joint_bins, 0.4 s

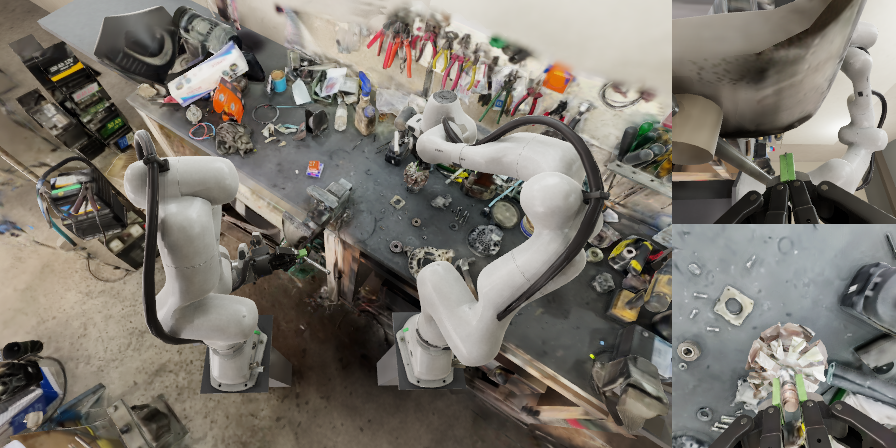R joints 112 -43 -108 -117 -50 122 -59, 583 -337 142, 1 -1 -100, 100 -1 1, 16. L joints -6 31 17 -166 -95 78 95, 255 91 121, 28 -96 5, 16 9 98, 0. Camera -198 -9 1207, 46 -1 -89, -2 -100 0

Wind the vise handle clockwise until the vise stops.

130 126 125 128 125 130 129 0 128 128 128 128 128 128 128 0
